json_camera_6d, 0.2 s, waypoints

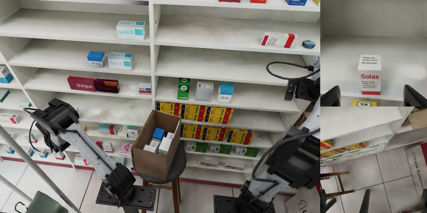R 463 -17 672, 16 29 94, 93 28 -25, 98. L -457 47 1049, 0 -55 83, 100 1 1, 65. Camera 886, 0 -68 -73
{"right": {"position": [0.463, -0.017, 0.672], "rotation": [0.333, -0.915, 0.226, 0.929, 0.277, -0.246], "gripper": 0.098}, "left": {"position": [-0.457, 0.047, 1.049], "rotation": [0.016, -0.833, -0.552, 1.000, 0.015, 0.007], "gripper": 0.065}}

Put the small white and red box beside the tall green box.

{"right": {"position": [0.463, -0.017, 0.673], "rotation": [0.334, -0.915, 0.227, 0.929, 0.278, -0.244], "gripper": 0.098}, "left": {"position": [-0.459, 0.058, 1.056], "rotation": [-0.008, -0.836, -0.549, 0.999, 0.013, -0.035], "gripper": 0.065}}
